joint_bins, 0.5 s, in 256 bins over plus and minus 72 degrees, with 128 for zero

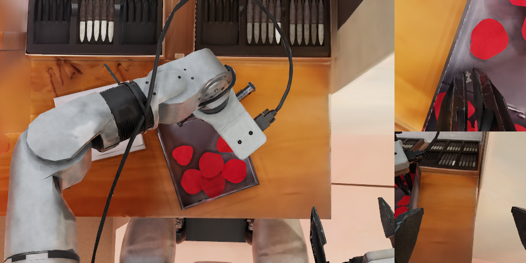R joints 65 -17 4 -33 14 -23 15, 118 -178 121, 94 15 -30, 15 -99 -2, 82. L joints -74 23 -88 23 -2 5 -66, 247 -12 15, -19 -16 -97, -64 77 0, 5. Camera 160 8 709, 10 3 -99, 2 -100 -2

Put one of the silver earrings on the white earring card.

128 128 128 128 128 128 128 255 122 133 131 115 125 136 122 0
